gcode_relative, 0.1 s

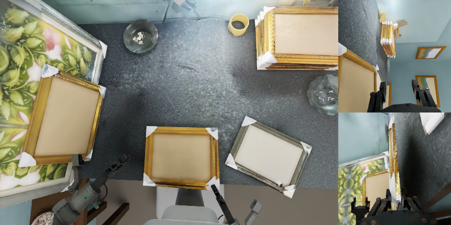R 101 -97 77, 88 46 -13, -11 -6 -99, 19. L 219 234 221, 71 -69 -14, 10 -10 99, 50. Camera 298 4 880, 13 11 -99, 2 -99 -11

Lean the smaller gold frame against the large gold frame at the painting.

T1 G91 G1 X12.8 Y-8.5 Z5.5 A-0.3 B-0.1 C1.8 S0.0
T2 G91 G1 X0.0 Y0.0 Z0.0 A0.0 B0.0 C0.0 S49.7
